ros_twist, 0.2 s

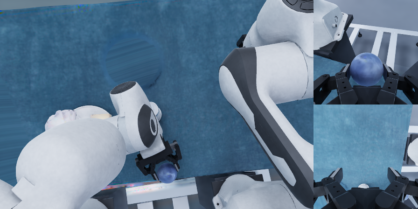R 323 -246 300, -4 -2 -100, -100 -1 4, 85. L 118 -18 84, -67 -24 -70, -27 96 -8, 59. Camera 125 10 994, 22 -3 -97, -15 -99 0

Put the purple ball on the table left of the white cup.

right_twist: {linear: {x: 0.000, y: 0.000, z: 0.000}, angular: {x: 0.00, y: 0.00, z: 0.00}}
right_gripper: {position: 0.085}
left_twist: {linear: {x: -0.003, y: -0.002, z: -0.003}, angular: {x: 0.00, y: 0.00, z: 0.00}}
left_gripper: {position: 0.018}
